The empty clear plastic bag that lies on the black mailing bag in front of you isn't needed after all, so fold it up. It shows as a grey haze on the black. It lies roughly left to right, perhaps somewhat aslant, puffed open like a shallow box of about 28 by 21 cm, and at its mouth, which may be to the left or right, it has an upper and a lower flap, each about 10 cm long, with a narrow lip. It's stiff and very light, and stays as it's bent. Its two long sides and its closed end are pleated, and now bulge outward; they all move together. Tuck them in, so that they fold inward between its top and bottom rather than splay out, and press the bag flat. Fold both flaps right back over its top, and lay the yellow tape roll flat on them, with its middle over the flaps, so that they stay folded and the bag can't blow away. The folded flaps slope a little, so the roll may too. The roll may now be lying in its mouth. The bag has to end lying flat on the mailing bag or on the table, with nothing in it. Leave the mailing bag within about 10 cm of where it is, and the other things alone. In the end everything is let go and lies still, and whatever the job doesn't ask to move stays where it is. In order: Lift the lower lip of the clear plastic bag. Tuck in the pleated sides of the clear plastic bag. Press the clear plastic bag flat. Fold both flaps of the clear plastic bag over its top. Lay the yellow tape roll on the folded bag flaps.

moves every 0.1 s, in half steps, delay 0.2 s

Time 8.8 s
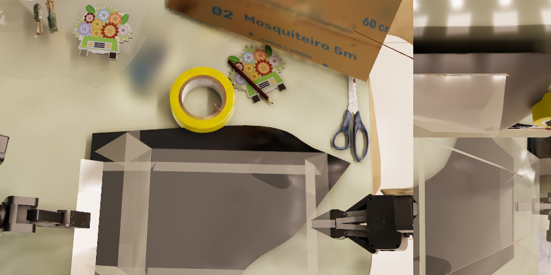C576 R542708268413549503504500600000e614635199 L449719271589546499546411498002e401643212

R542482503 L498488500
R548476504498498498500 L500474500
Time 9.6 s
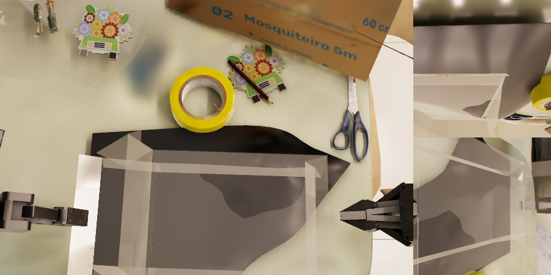C576 R549691270417556502503500600000e625621199 L451708271589546499546411498002e398641210

R416484521501498486500 L506484497
R397492532501498484500 L504494498
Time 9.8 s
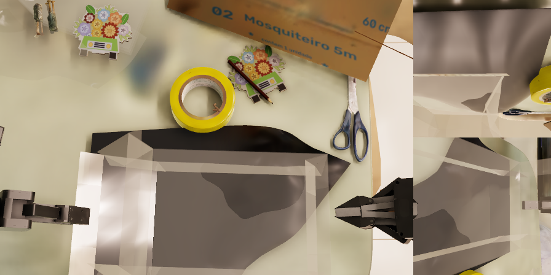C576 R544688270420561501503501600000e626620201 L451706271588547498547412498002e397640209

R392498525501498488500 L502500496e486488503
R398502520503498490500 Le482484504
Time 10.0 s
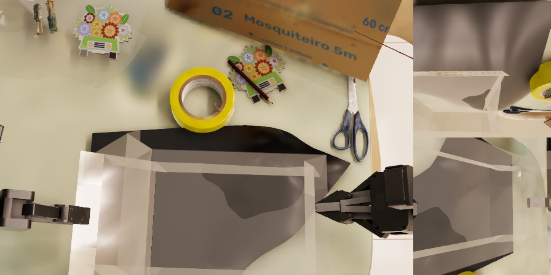C576 R535689273425566501503502600000e623625205 L452705271588547498547412498002e397640209

R423506510 L494504496
R443502505
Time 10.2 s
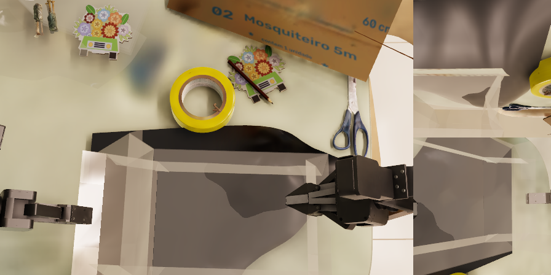C576 R526690275429570501503501600000e618631209 L452705271589546499546411498002e396639209

R476504504
R492502501 Le490490503
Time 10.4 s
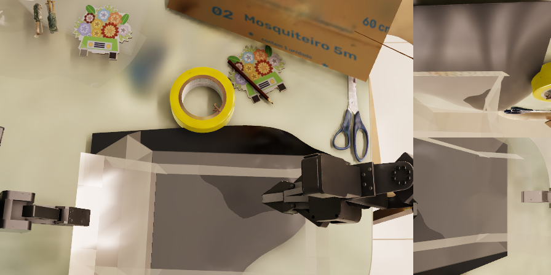C576 R520690275428570501502500600000e615635212 L452705271588547498547412498002e395639209

Le490490503
L496502500
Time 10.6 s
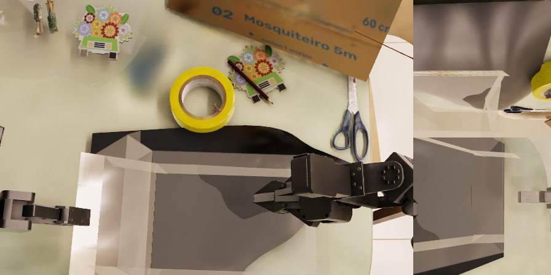C576 R519690275428569501502501600000e614636212 L452705271589546498546411498002e395638210

hold
hold
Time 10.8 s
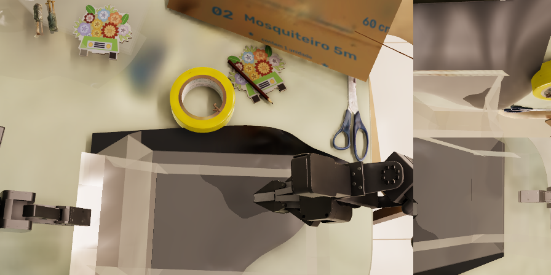C576 R519690275428569501502500600000e614636212 L452705271589546498546411498002e394638210

hold
hold
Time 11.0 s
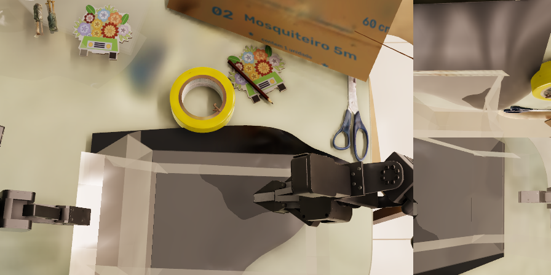C576 R519690275428569501502501600000e614636212 L452705271589546498546411498002e394638210

hold
hold
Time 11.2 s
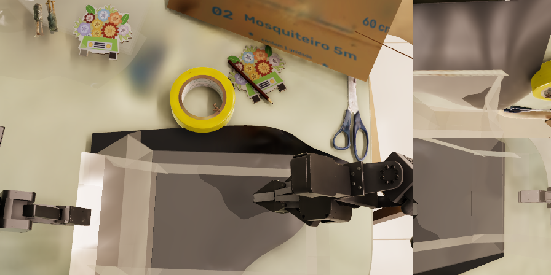C576 R519690275428569501502501600000e614636212 L452705271589546498546411498002e394638210

R500516500500500496540 L500500500500498500514
R500532500500500496540 L500500500498498500512
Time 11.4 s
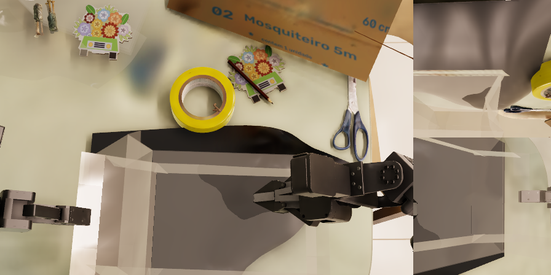C576 R519690275428570501502501600000e614636212 L452705271589546498546411498002e394638210

R496548496500500498540 L484490501498498498509
R498558496500502500527 L470482502
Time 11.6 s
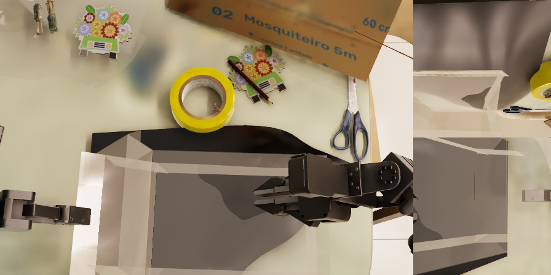C576 R519693276429571502502500600028e613637212 L452705271588547499547412499012e394637210

R499562494498502500515 L452478502e461458509
R499562494498500500507 L448476502500502498500e457452510
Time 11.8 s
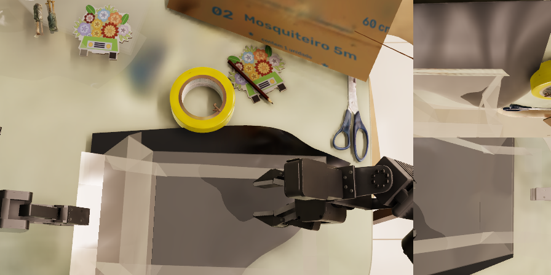C576 R519699276430571503503499600047e612638212 L449703271589545499545411499013e392635210

R496560496 L448506498
R498558498 L462530501500500500500
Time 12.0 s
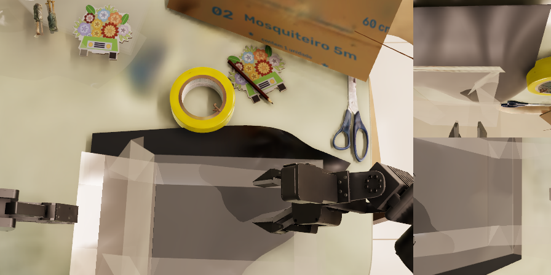C576 R519705275430571502503500600052e610639212 L444700271590544498544410499013e389632211

R498544498 L492540499
R498530498 L512538501500500498500
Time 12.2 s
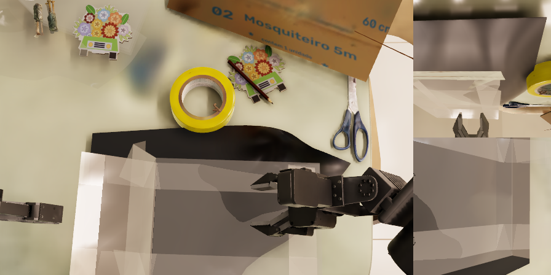C576 R518712275430571502503500600053e608641212 L440703271590544498544410498013e388630213

R500522500 L550534500
R500522500 L572536498498500496500
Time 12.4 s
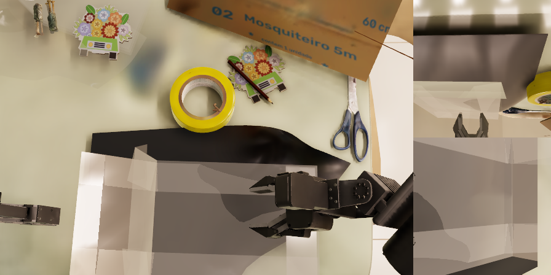C576 R518715275430571502503500600053e607642212 L441707271590544498544410498013e389632214

R500520500 L583524497
R498520500 L578514498
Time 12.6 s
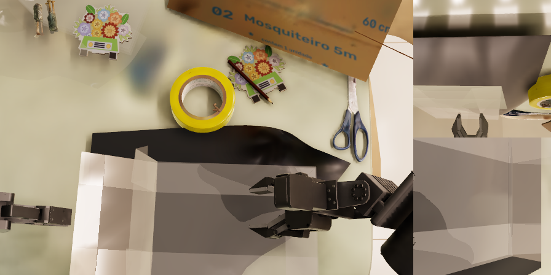C576 R519717275430571502503500600053e606643212 L447711271590543498543410499013e393635214

R500512500 L566480497
R502508498 L556454497500500500500
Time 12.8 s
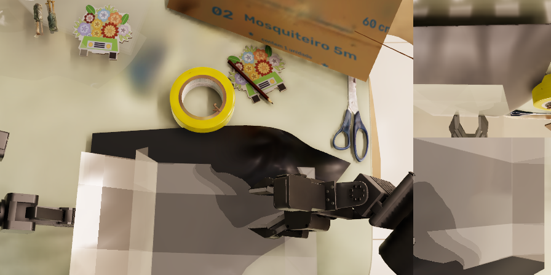C576 R518718275429571502503500600053e605643212 L455713271590543498543410499013e396639214

R502506496 L560444499501500508500
R502506496 L575444496501500512500
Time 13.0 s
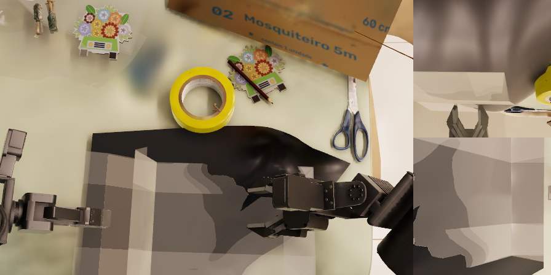C576 R518719275429571502503500600053e605643212 L461709271590543498543410499013e398640212

R504504496 L587460497503500514500e532524483
R504504496 L589476497502498518500e529520490
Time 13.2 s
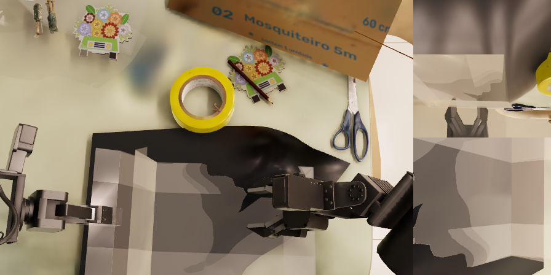C576 R518719275429571502503500600053e605643212 L468703270587549497549413499013e400643210

R502504498 L585504491500500524500
R502504498 L589518491500500524500
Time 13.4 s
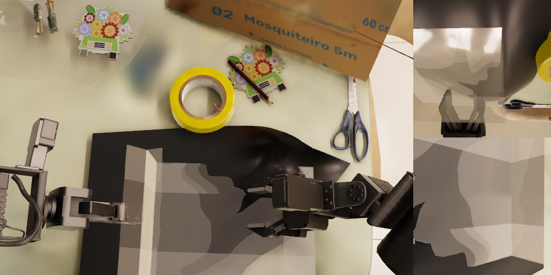C576 R518719275429571502503500600053e605643212 L476701271583556499556417498013e404646208

R502504498 L581532493500502524500e535520511
L571540496500502522500e533516517
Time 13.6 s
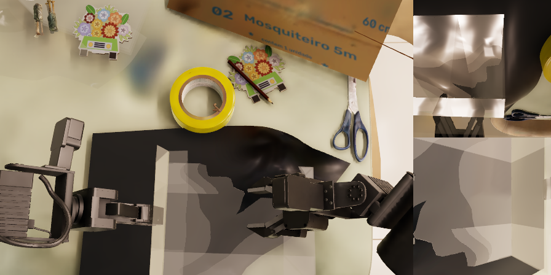C576 R518719275429571502503500600053e605643212 L484704270577564499564423499013e408648208

L545536496501502518500
L532528497501502512500
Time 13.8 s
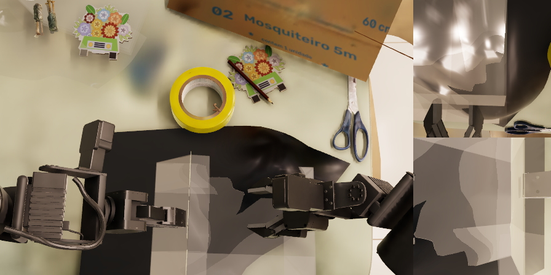C576 R518719275429571502503500600053e605643212 L491708270570571499571430498013e412650209

L518526499501500510500
L516524499500500506500
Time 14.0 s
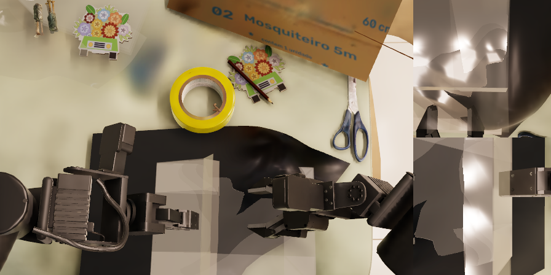C576 R518719275429571502503500600053e605643212 L494712269567574499574433498013e414651210

L508514501
L504504500
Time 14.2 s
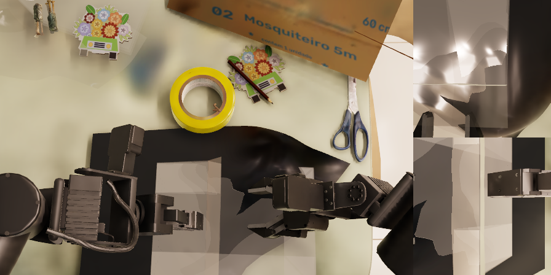C576 R518719275429571502503500600053e605643212 L495714269565576499576435498013e416652211

hold
hold
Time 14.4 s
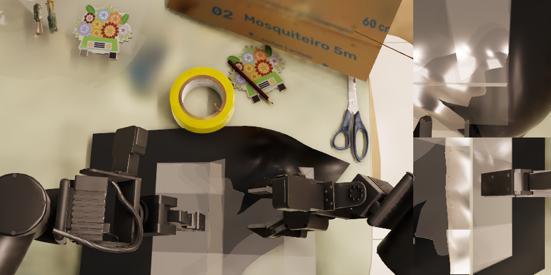C576 R518719275429571502503500600053e605643212 L496715269565576499576435498013e416652211

hold
R500484498500502502500 L504484500
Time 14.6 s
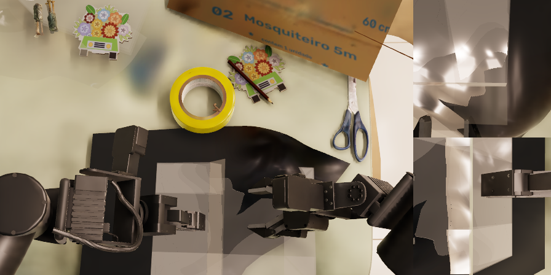C576 R518719275429571502503500600053e605643212 L496715269565576499576435498013e416652211

R500468498 L504468500
R497454514500506500500 L486462501
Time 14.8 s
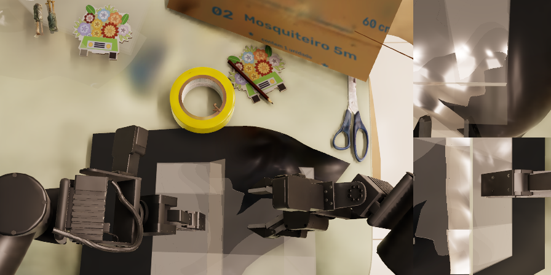C576 R518719275430571502504501600053e605643212 L496714269564576499576436498013e416652211

R492444529500510500500 L466466499
R486436551500520498500 L432466502
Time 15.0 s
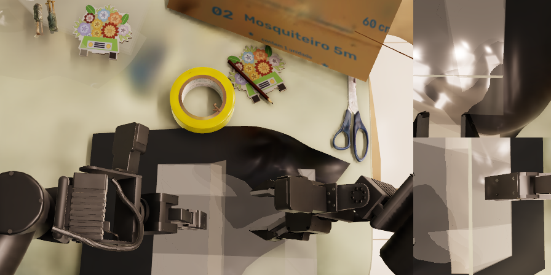C576 R519716275430572503506502600053e606643211 L496709269565576499576435498013e415652211

R482430571500528496500 L409460503
R473436588500534494500 L391460505
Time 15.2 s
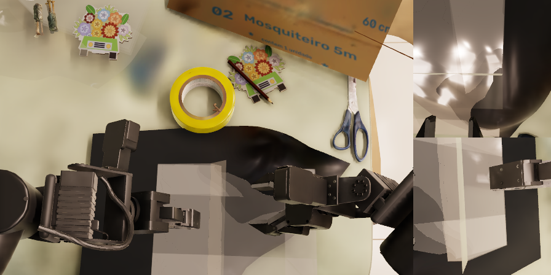C576 R519712278433574506513503599053e606643212 L491706269566575498575434498013e411650210

R470450598499538494500 L387458505
R467472610499544492500 L393458503e418434497
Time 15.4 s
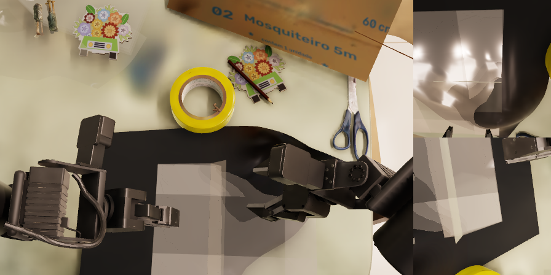C576 R518707286437576514526504597053e602645214 L480701270566575499575434498013e404646209

R466488620499548490500 L399460504e422428500
R464496619499548492500 L422474502
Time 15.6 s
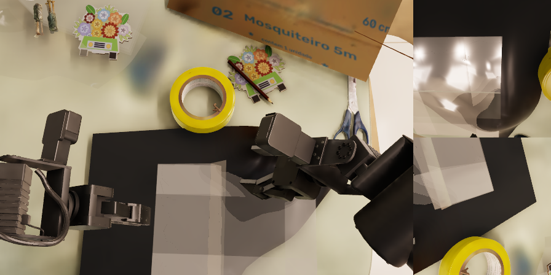C576 R516706297444580522542504591053e593649219 L470696270566575499575434498013e397640209

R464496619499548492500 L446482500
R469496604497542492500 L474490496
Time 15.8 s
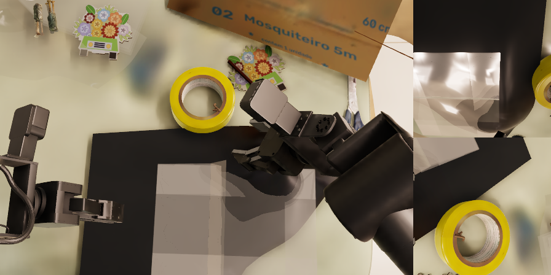C576 R513707308452583530557503582053e582653225 L462693271565576499576435498013e391635209

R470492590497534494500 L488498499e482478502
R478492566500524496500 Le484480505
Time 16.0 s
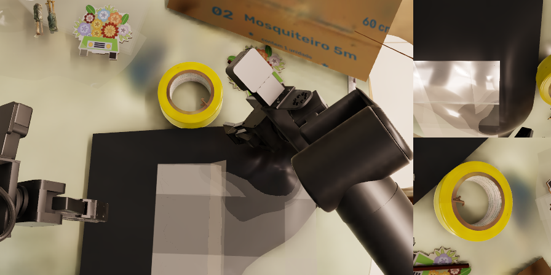C576 R511709318462585536570502571053e571654231 L459692271565576499576435498013e389632209

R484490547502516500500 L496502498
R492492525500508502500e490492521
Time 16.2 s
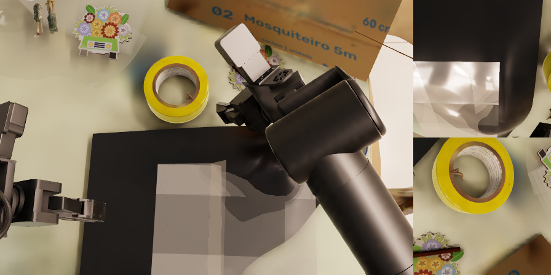C576 R510709325468586538576500565053e563653235 L459692271565576499576435498013e388631209

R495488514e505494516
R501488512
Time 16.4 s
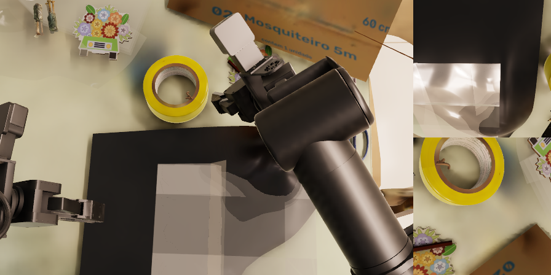C576 R508709326468587538579501562053e561652237 L458692271565576499576435498013e387630209

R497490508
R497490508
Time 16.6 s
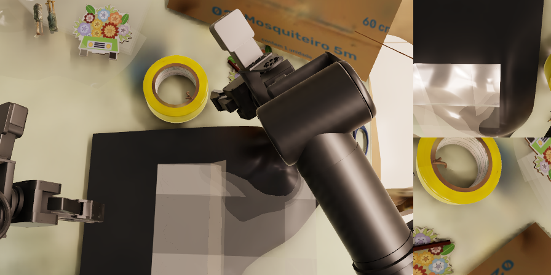C576 R509709327469587538579501562053e561652238 L459692271565576499576435498013e387630210

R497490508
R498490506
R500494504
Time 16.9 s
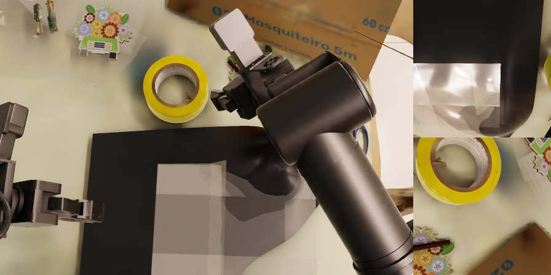C576 R509709327469587539579501562053e561652238 L459692271565576499576435498013e387630210

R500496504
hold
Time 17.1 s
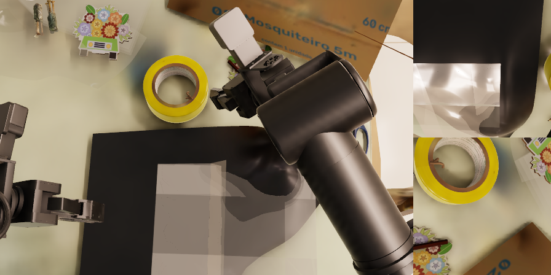C576 R508708328468586539579501562053e561652239 L458692271565576499576435498013e387630210

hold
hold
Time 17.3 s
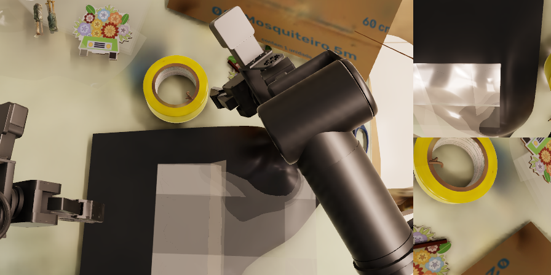C576 R509708328468586539579501562053e561652239 L458692271565576499576435498013e387630210

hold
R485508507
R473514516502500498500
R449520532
